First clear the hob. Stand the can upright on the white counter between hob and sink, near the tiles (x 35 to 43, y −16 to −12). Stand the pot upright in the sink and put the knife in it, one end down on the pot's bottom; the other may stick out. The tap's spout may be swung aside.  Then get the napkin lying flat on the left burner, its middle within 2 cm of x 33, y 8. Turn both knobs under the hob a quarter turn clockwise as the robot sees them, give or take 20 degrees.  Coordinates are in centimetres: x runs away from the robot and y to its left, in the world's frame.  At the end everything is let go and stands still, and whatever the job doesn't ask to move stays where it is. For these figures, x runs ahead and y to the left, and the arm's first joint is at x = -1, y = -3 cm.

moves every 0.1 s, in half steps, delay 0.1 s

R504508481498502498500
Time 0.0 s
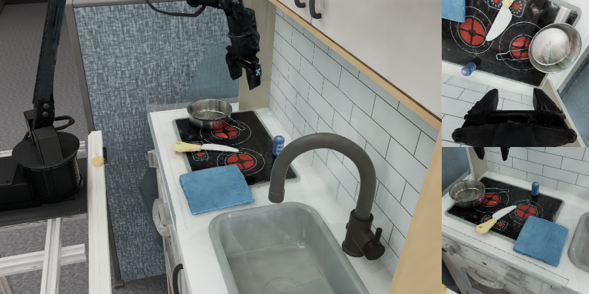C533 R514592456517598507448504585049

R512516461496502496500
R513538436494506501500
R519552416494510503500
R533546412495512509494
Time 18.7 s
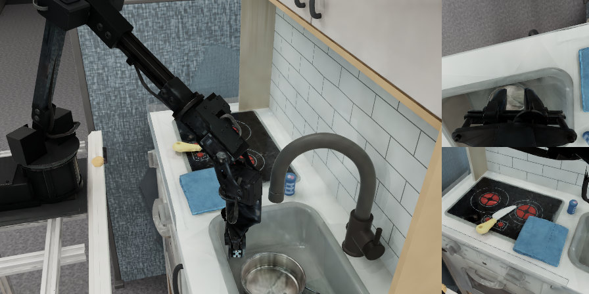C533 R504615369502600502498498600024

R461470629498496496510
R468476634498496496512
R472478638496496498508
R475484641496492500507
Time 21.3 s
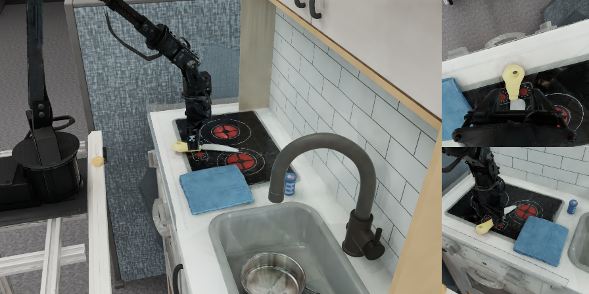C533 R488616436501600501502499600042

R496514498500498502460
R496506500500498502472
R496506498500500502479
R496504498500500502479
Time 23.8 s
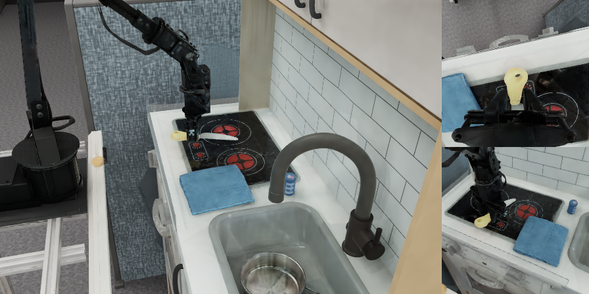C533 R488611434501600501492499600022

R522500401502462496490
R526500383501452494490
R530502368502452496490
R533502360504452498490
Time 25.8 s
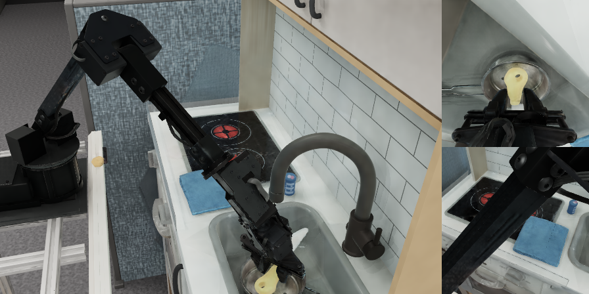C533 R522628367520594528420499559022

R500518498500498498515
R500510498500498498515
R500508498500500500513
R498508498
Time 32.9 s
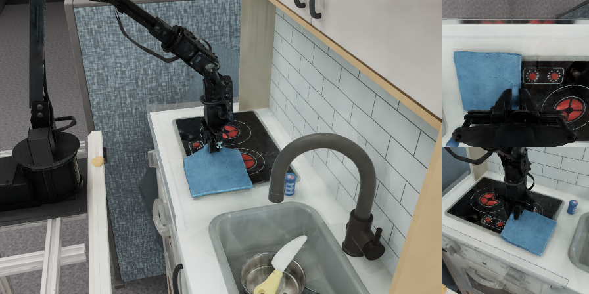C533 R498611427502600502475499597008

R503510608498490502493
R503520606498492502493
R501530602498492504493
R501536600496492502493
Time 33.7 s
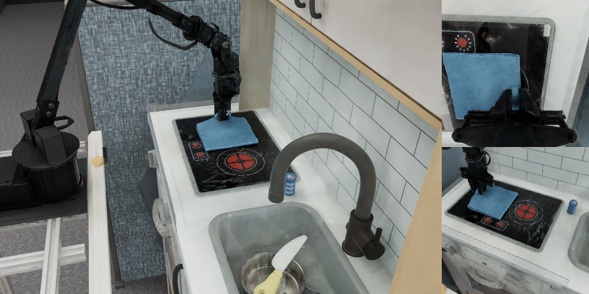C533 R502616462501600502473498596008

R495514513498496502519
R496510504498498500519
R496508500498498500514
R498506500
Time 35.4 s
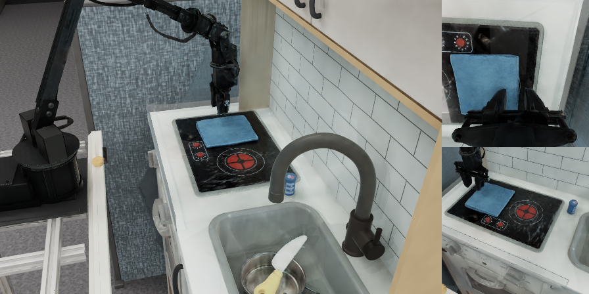C533 R499611463500600500471500596025

R449448421503502488500
R440452406504504485500
R431460395504506485505
R430468393506506483505
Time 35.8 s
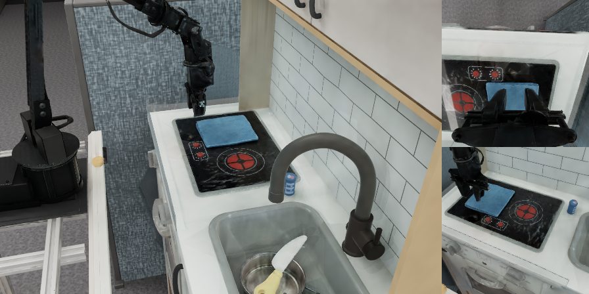C533 R487605448504600499472502596026

R432478391506506483509
R432486391506508481507
R446498403504508479508
R455508414504508477505
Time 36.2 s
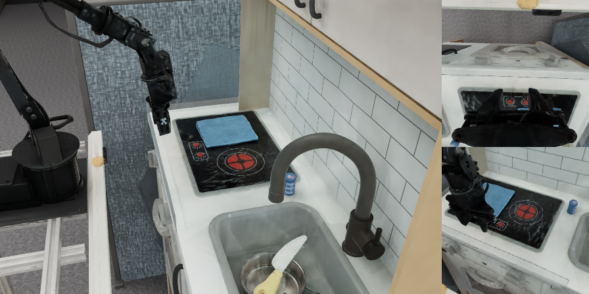C533 R473603428512599501473502596036

R471528433502508478500
R482542446501510474500
R492558461502508478500
R497566470502508480500
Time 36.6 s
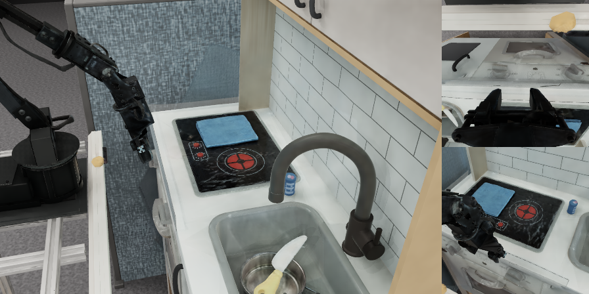C533 R468610416529596502477505597040

R499566474503504486500
R493564477505502493500
R503562476514502499500
R510562477524504503500
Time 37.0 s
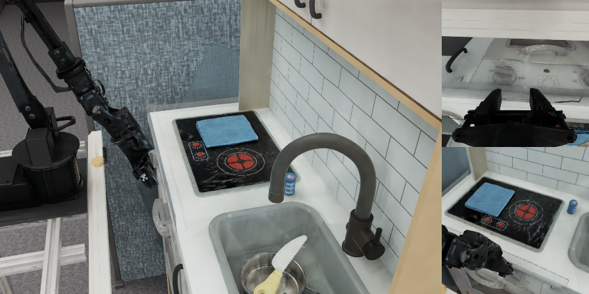C533 R471621413544590507474505596040

R503556474529510509500
R495546472530514513500
R497528476521514510500
R504516479513514505500
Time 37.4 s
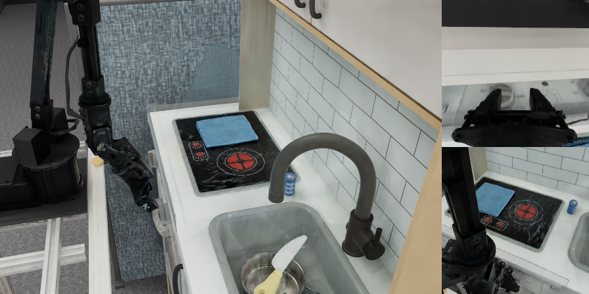C533 R469631411537590524472486595040

R505506487506510499500
R505500491504506498500
R505496493
R505496493
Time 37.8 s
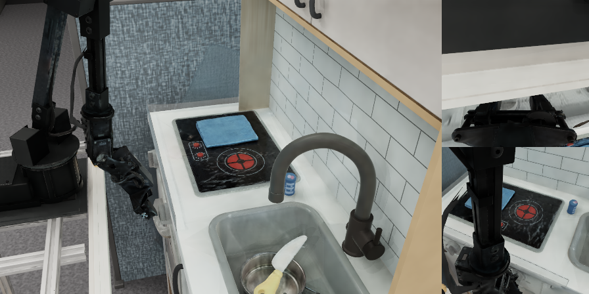C533 R469633410536589527475481595040

R508498495
R508498495
R504498496
R504498496
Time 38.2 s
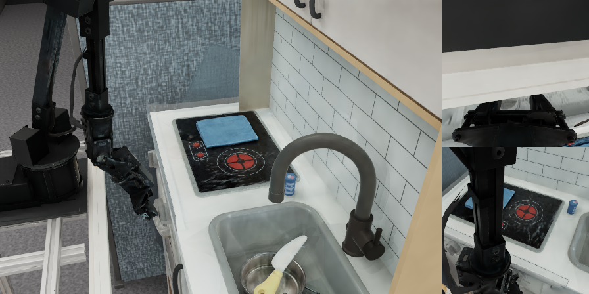C533 R469633409537589527476481595040

hold
hold
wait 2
R507504505
R513508509498498500500
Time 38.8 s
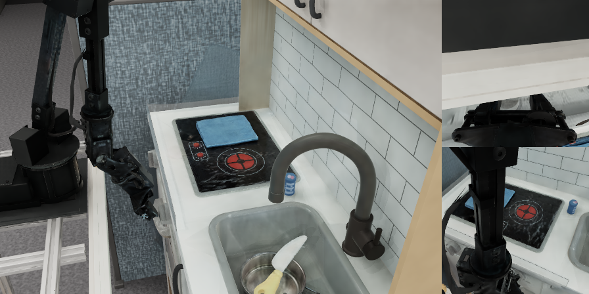C533 R470632409537589527477481595040

R511512509
R503514508
R497518506
R498518504
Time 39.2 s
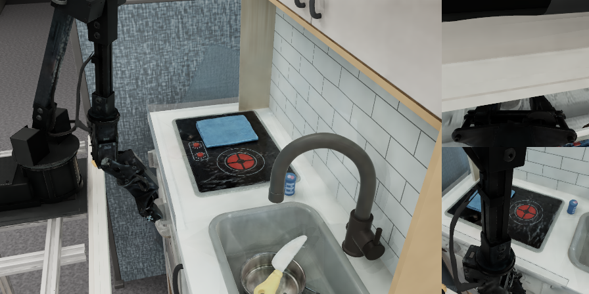C533 R472634409538589526478482596040

R498518504
R497518506
R497514508
R495512511
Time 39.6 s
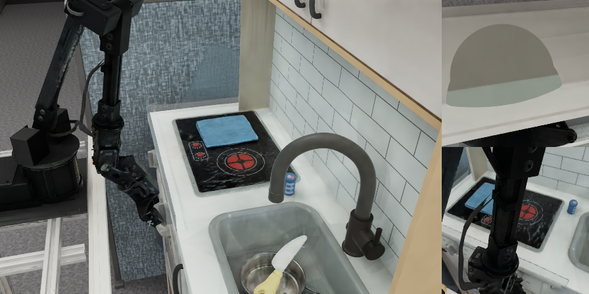C533 R472637409539589525479482596040

R494508505498494502487
R494508499498494502487
R497504492498494502482
R501500492500496500488
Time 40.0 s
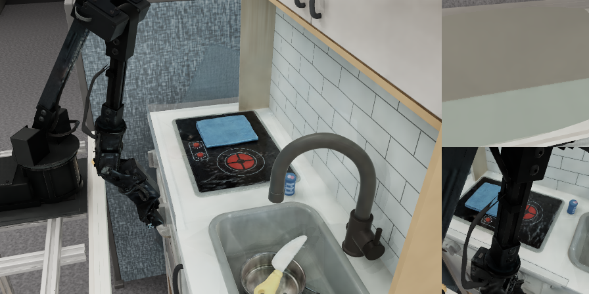C533 R472638408539589524479483596028

R503498490500500498483
R501498490500500500489
R499500494500498502494
hold
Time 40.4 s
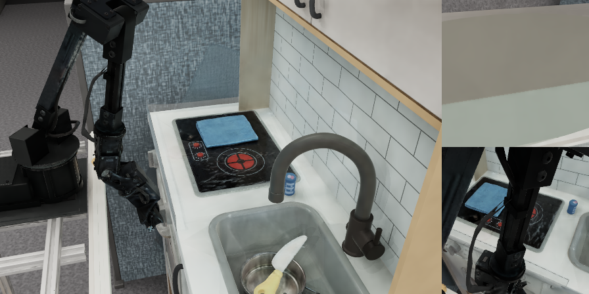C533 R472638407538589525478482596011

hold
hold
hold
hold
hold
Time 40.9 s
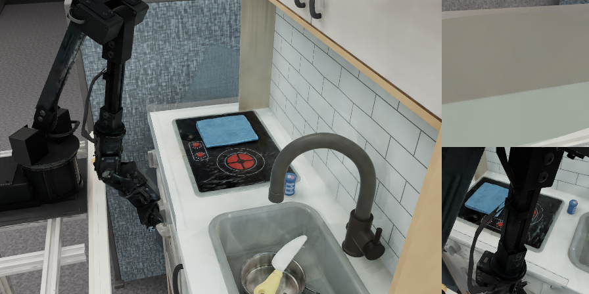C533 R472638407538589526477482596011

hold
hold
R500500502500500500518
R498500502500500500518
R482488500500502502512
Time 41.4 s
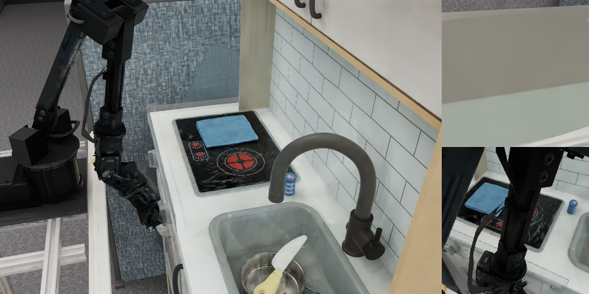C533 R472638407537589526477482596021

R466474500
R476466503498500500500
R483466508496500498500
R494470523491498493500
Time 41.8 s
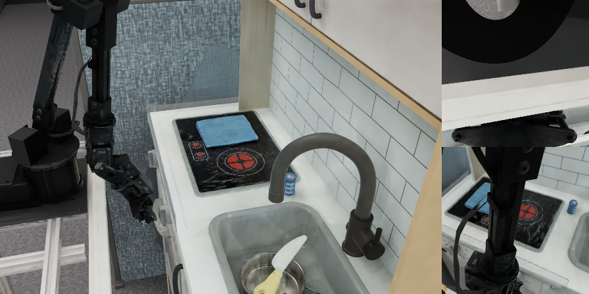C533 R469634407537590525477483596028

R494476539491498493500
R486486556490494497494
R478492563490492499494
R482492572492486497491
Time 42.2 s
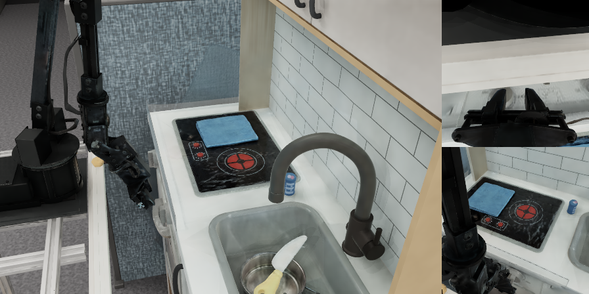C533 R468630413540590518480490597025

R488492580491486493494
R487492584491484493491
R479494589491482495493
R473494591491480495493
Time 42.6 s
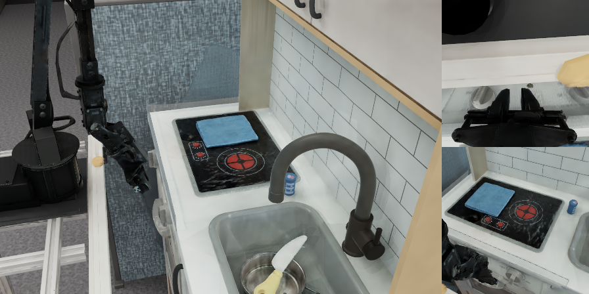C533 R465630421540591512480496598014

R471494592492482497500
R469498588492482499500
R468502580494484499500
R472502573494488497500
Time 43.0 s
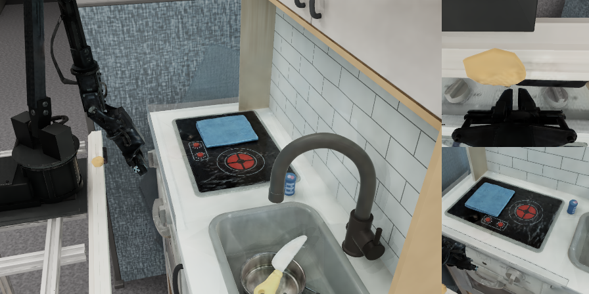C533 R463629435542590507476504597007

R475502571494490497500
R476510573496492498500
R478516573
R483520552
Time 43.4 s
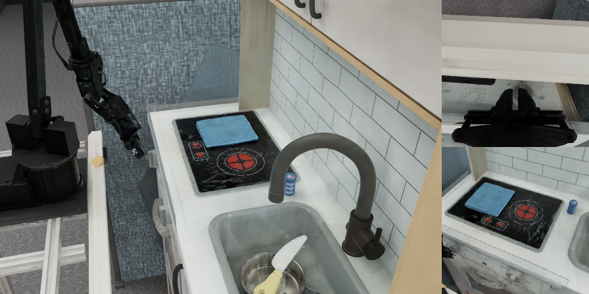C533 R459629449542590507472505596007

R491522533498500498500
R495514513
R498508502
hold
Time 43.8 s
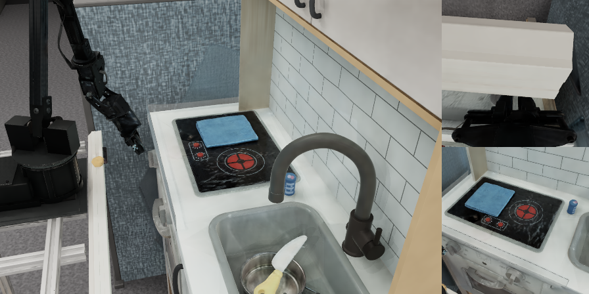C533 R458632455542590507471506595007

R500502496
hold
hold
R510504499
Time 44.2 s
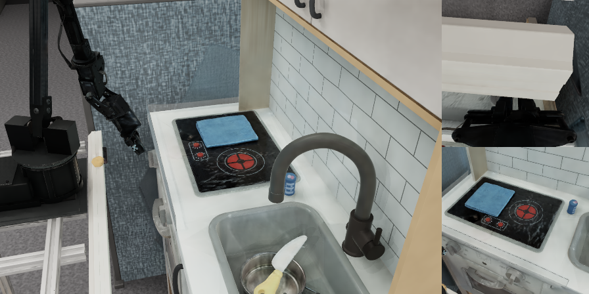C533 R458632455543590507471506595007

R518508498500500502500
R518506484
R515502466498502502500
R510498463
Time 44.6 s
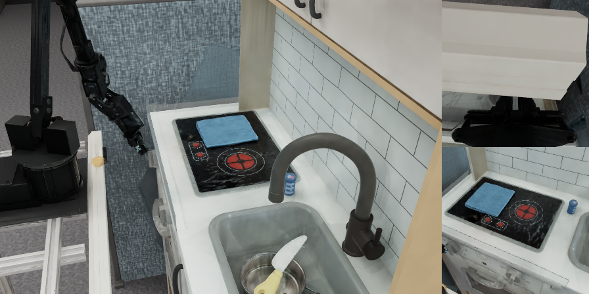C533 R460633456543590509471505595007

R508496465
R508498465
R510498463
R511504467496504500506
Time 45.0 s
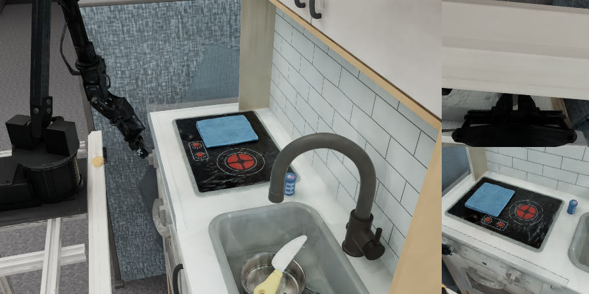C533 R461633452543590509469505595006

R509510471494504499506
R505512491498502498500
R503514508500500498500
R503510506
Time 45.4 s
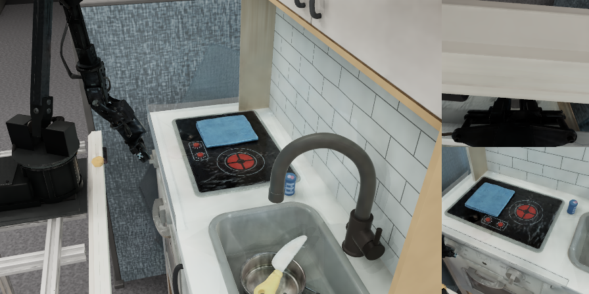C533 R461634450543590509470505595011

R502506498
R499506494
R499506494
R500504496
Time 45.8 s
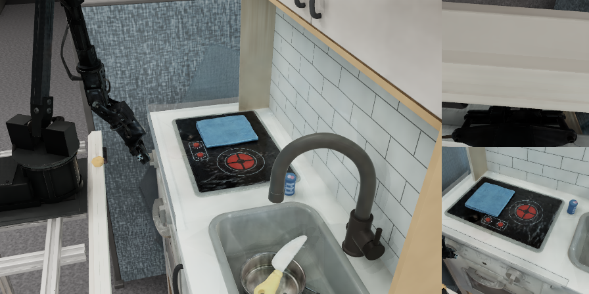C533 R461634450543590509471505595011

R502504496
R502506496
R499506494
R492494485496498504500
R483482476495498507500
R487464473499498508537
R493450473505500508537
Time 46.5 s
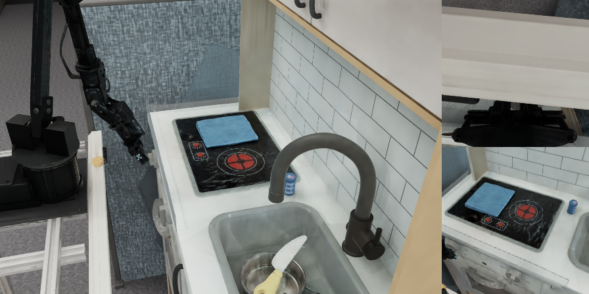C533 R460633448542591507469507595018

R500448478507500507525
R502454478507500507507
R502460482509500507500
R502464482509502505500
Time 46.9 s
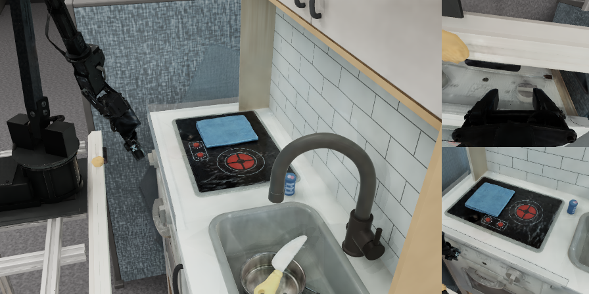C533 R459624443536593509466505594048

R506472483506502503500
R506478483
R504484485
R503488490502502500500
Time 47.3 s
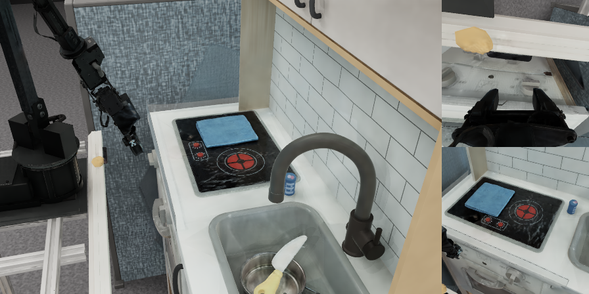C533 R459620441533594511465501594048

R503496492
R501498494
R501498494
R501500494
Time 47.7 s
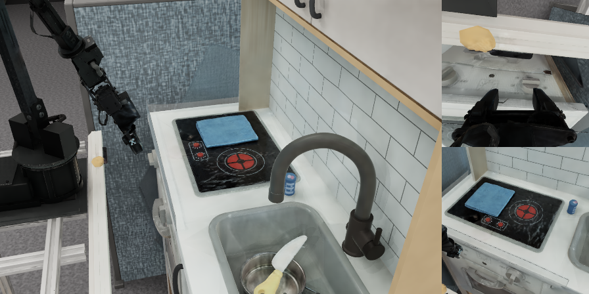C533 R459619441532594512465500594048

R501500494
R502500496
hold
hold
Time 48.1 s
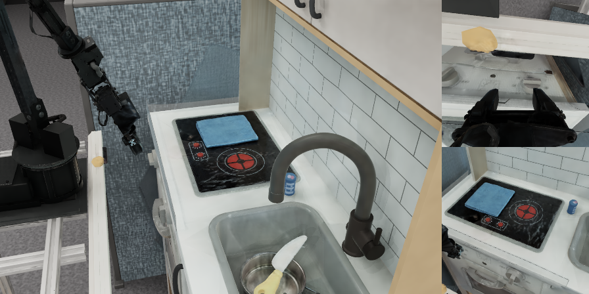C533 R459619440532594512466500594048

hold
hold
hold
hold
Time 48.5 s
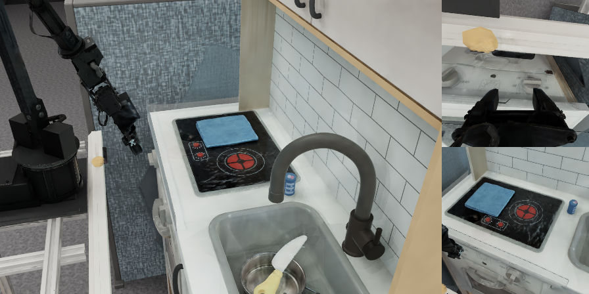C533 R459619440532594512466500594048

hold
hold
hold
hold
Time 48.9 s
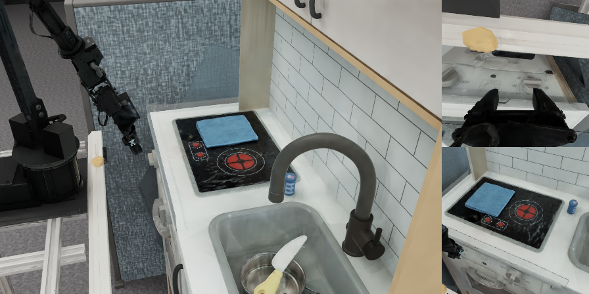C533 R459619440532594512466500594048

hold
hold
hold
hold
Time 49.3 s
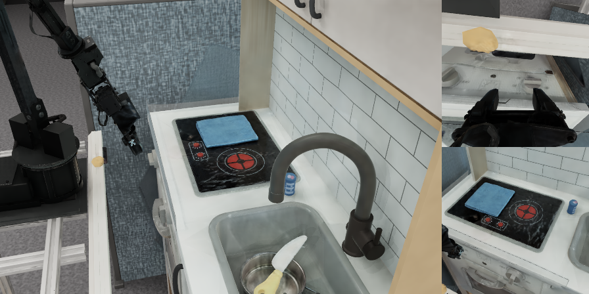C533 R459619440532594512466500594048

done
